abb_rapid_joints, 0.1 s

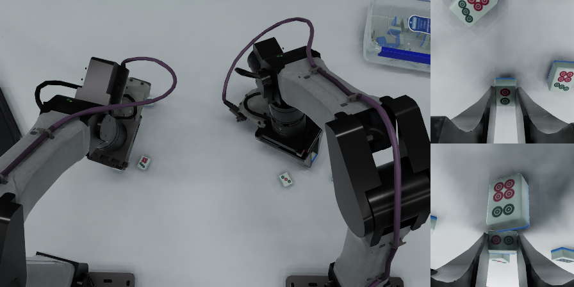R joints 21 109 66 -58 6 -37, 250 -177 15, -14 -17 -98, 85 -52 -3, 23. L joints -13 86 44 -36 1 5, 237 174 19, 21 -7 -98, -31 -95 0, 16. Camera -10 -15 860, 32 1 -95, 2 -100 -1
T_ROB_R: MoveAbsJ [20.9,109.1,66.3,-58.1,6.4,-36.9], vmax, fine, tool0;
T_ROB_R: g_MoveTo 22.5;
T_ROB_L: MoveAbsJ [-13.1,85.9,44.3,-35.8,1.3,4.6], vmax, fine, tool0;
T_ROB_L: g_MoveTo 15.8;

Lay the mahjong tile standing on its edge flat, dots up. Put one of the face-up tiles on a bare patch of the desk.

T_ROB_R: MoveAbsJ [19.6,104.9,67.7,-60.7,2.7,-39.9], vmax, fine, tool0;
T_ROB_R: g_MoveTo 16.0;
T_ROB_L: MoveAbsJ [-17.7,85.4,51.5,-42.2,-1.0,-6.2], vmax, fine, tool0;
T_ROB_L: g_MoveTo 8.9;
